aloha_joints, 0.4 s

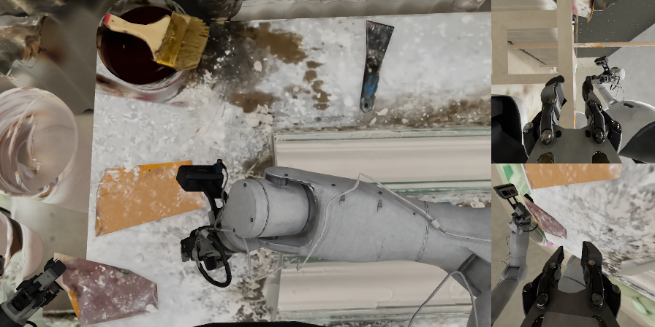R joints -17 -62 5 -108 41 57 38, 265 70 83, -18 50 -85, 8 -85 -52, 33. L joints 114 -60 -97 -73 -44 -43 -69, 254 313 0, 69 -73 0, -1 0 100, 32. Camera 210 -12 1086, 20 -1 -98, -3 -100 0
[1.982, -1.046, -1.694, -1.277, -0.764, -0.748, -1.202, 0.27, -0.298, -1.086, 0.080, -1.876, 0.715, 0.997, 0.659, 0.27]

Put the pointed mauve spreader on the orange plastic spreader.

[1.997, -1.045, -1.695, -1.305, -0.754, -0.736, -1.187, 0.00, -0.028, -1.028, -0.116, -1.908, 0.942, 1.002, 0.451, 0.38]
